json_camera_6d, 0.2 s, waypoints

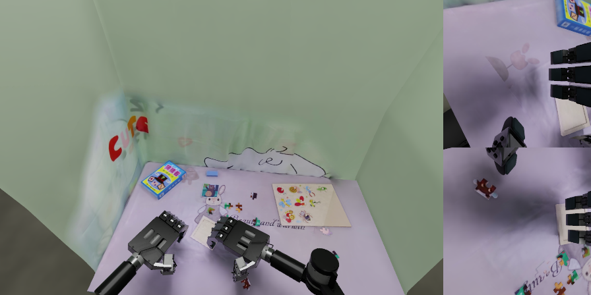R 37 416 763, 7 82 56, 28 53 -80, 114, tips -111 -40 144, -161 -174 131, -135 -193 126, -109 -213 118. L -182 382 756, -18 78 60, -14 -63 77, 79, tips -112 54 139, -133 143 137, -108 162 137, -83 181 129. Base. Camera 885, 1 -71 -71
{"right": {"position": [0.037, 0.416, 0.763], "rotation": [0.957, -0.215, 0.193, 0.280, 0.526, -0.803], "gripper": 0.114, "thumb": [-0.111, -0.040, 0.144], "index": [-0.161, -0.174, 0.131], "middle": [-0.135, -0.193, 0.126], "ring": [-0.109, -0.213, 0.118]}, "left": {"position": [-0.182, 0.382, 0.756], "rotation": [-0.974, -0.055, -0.219, -0.137, -0.627, 0.767], "gripper": 0.079, "thumb": [-0.112, 0.054, 0.139], "index": [-0.133, 0.143, 0.137], "middle": [-0.108, 0.162, 0.137], "ring": [-0.083, 0.181, 0.129]}, "base": [0.000, 0.000, 0.000]}

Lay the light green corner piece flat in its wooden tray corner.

{"right": {"position": [0.036, 0.416, 0.763], "rotation": [0.958, -0.214, 0.192, 0.279, 0.528, -0.802], "gripper": 0.114, "thumb": [-0.112, -0.040, 0.144], "index": [-0.162, -0.174, 0.130], "middle": [-0.135, -0.193, 0.125], "ring": [-0.109, -0.213, 0.118]}, "left": {"position": [-0.170, 0.379, 0.760], "rotation": [-0.978, -0.036, -0.207, -0.140, -0.619, 0.772], "gripper": 0.078, "thumb": [-0.112, 0.054, 0.139], "index": [-0.134, 0.143, 0.137], "middle": [-0.108, 0.162, 0.137], "ring": [-0.083, 0.181, 0.129]}, "base": [0.000, 0.000, 0.000]}
